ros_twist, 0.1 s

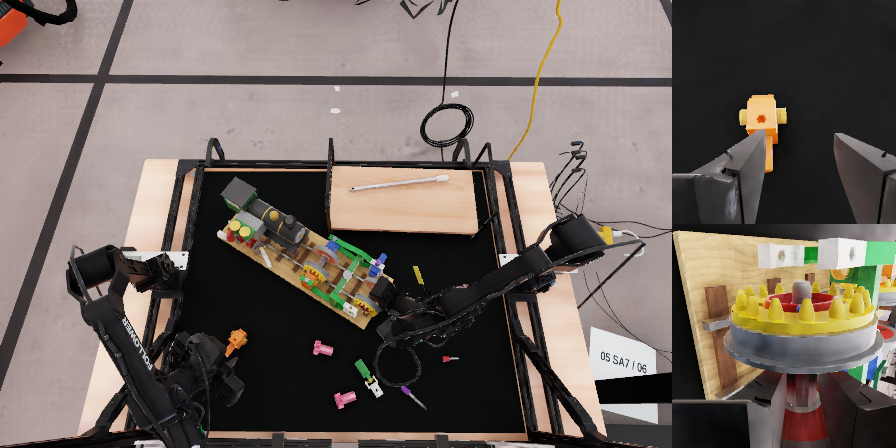R -53 -76 76, 42 66 -62, 32 52 79, 16. L -191 256 105, 50 -38 -78, -60 -80 0, 35. Camera -297 6 1043, 41 1 -91, 1 -100 -1

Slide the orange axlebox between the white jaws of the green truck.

right_twist: {linear: {x: 0.000, y: 0.000, z: 0.000}, angular: {x: 0.00, y: 0.00, z: 0.00}}
right_gripper: {position: 0.000}
left_twist: {linear: {x: -0.017, y: 0.040, z: -0.014}, angular: {x: 0.06, y: 0.09, z: 0.07}}
left_gripper: {position: 0.034}
